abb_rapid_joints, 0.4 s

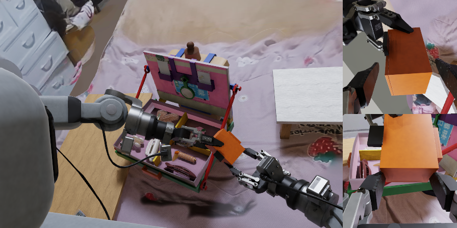R joints -104 31 44 120 42 10 -32, 377 -152 231, 59 78 -20, 80 -58 11, 56. L joints 141 48 -88 -109 38 -21 -12, 390 -108 264, 1 -90 -43, 39 40 -83, 70. Camera 1 -193 860, 61 29 -74, 19 -96 -22
T_ROB_R: MoveAbsJ [-104.1,31.0,43.7,120.1,42.0,9.6,-31.8], vmax, fine, tool0;
T_ROB_R: g_MoveTo 55.9;
T_ROB_L: MoveAbsJ [141.2,47.7,-88.0,-109.1,38.0,-20.7,-11.5], vmax, fine, tool0;
T_ROB_L: g_MoveTo 69.9;

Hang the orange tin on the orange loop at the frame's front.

T_ROB_R: g_MoveTo 15.4;
T_ROB_L: MoveAbsJ [142.1,49.7,-88.4,-108.3,37.4,-19.3,-11.0], vmax, fine, tool0;
T_ROB_L: g_MoveTo 70.2;
